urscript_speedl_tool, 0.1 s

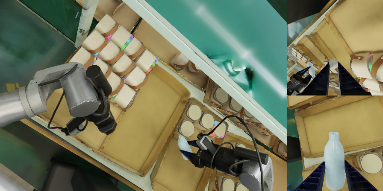R 508 781 -90, -43 88 23, 68 14 72, 43. L 184 741 6, 46 83 -31, -30 47 83, 20. Camera 1003, 38 92 14, 92 -38 0

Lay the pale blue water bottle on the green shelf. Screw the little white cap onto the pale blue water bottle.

speedl(in_tool([0.057, -0.022, 0.001, 0.04, 0.03, -0.19]), a=5) # right
rq_move(194) # right
speedl(in_tool([-0.034, -0.026, -0.005, 0.09, -0.11, -0.18]), a=5) # left
rq_move(218) # left
